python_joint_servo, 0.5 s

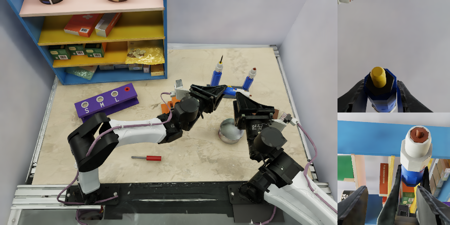R joints 40 24 25 0 42 84, 246 -211 291, 100 -3 -1, -1 -8 -100, 45. L joints -63 105 66 36 -27 -100, 307 -165 260, 82 -57 -6, 14 9 99, 26. Camera -165 22 949, 49 0 -87, -1 -100 0
right.servo_j([0.703, 0.419, 0.430, 0.003, 0.735, 1.468])
right.gripper.move(0.045)
left.servo_j([-1.094, 1.832, 1.144, 0.630, -0.464, -1.741])
left.gripper.move(0.026)

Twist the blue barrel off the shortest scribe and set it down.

right.servo_j([0.711, 0.410, 0.705, -0.321, 0.631, 1.307])
left.servo_j([-1.076, 1.722, 1.045, 0.666, -0.354, -1.580])
left.gripper.move(0.000)
